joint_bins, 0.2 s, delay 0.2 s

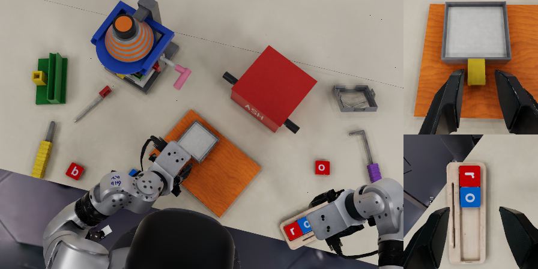R joints -28 -90 30 9 18 -41 86, 165 -248 71, -25 34 -91, 80 60 1, 52. L joints -19 26 -22 -39 -69 71 53, 229 44 26, 62 -33 -71, -48 -88 -1, 31. Camera 85 -28 911, 23 5 -97, 21 -98 0

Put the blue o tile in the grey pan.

123 130 139 130 124 126 123 163 128 128 128 128 128 128 128 100
